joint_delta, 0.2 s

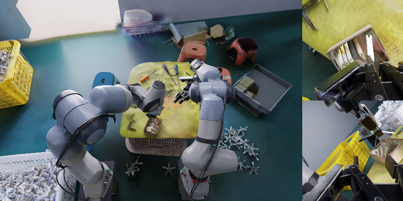R joints -4 56 -10 -82 43 52 62, 440 -224 140, -73 68 -1, 52 55 -65, 50. L joints -42 7 -5 -134 1 138 95, 340 -58 118, -3 5 -100, 60 -80 -6, 11. Camera -190 -26 1188, 52 -1 -85, -2 -100 0

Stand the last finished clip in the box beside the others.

R498531506542493476510501 L507511495505472503530490
